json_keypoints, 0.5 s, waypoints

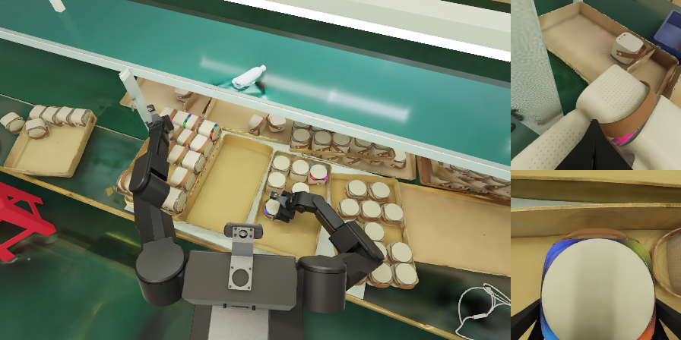R 380 -113 69, 12 53 -84, 97 -22 0, 83. L 739 452 202, 81 24 -54, 39 -91 17, 0. Camera -130 -40 1279, 50 3 -86, 6 -100 0
{"right": {"points": [365.3, -176.6, 169.5, 329.5, -101.9, 68.5, 430.4, -124.9, 68.7]}, "left": {"points": [642.7, 423.1, 266.4, 743.4, 443.1, 203.5, 735.6, 461.2, 200.1]}}

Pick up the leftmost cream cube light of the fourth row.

{"right": {"points": [365.5, -177.0, 169.2, 323.3, -100.6, 68.4, 436.7, -126.2, 68.6]}, "left": {"points": [639.6, 425.7, 260.2, 738.7, 445.6, 194.8, 730.8, 463.7, 191.4]}}
